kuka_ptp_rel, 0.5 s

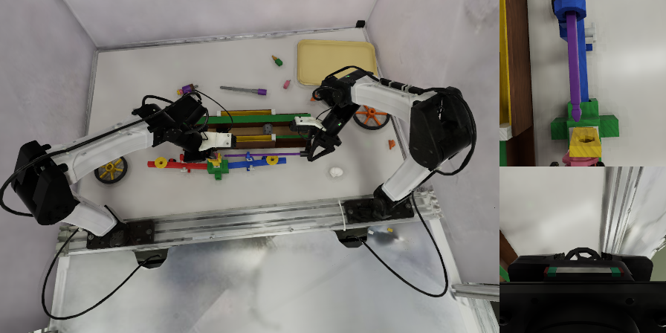R joints 24 98 63 -70 -42 -59, 175 -198 112, -45 53 -72, -83 5 55, 45. L joints -50 93 68 -46 18 45, 193 95 129, -2 -43 -90, -99 13 -4, 21. Camera -145 5 885, 36 -2 -93, -9 -100 -2

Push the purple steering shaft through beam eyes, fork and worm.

R: PTP_REL {A1 0.09, A2 0.03, A3 0.05, A4 0.15, A5 0.06, A6 0.12}
R: GRIP(0.6)
L: PTP_REL {A1 -0.02, A2 -0.13, A3 -0.09, A4 -0.06, A5 -0.01, A6 0.07}
L: GRIP(17.6)
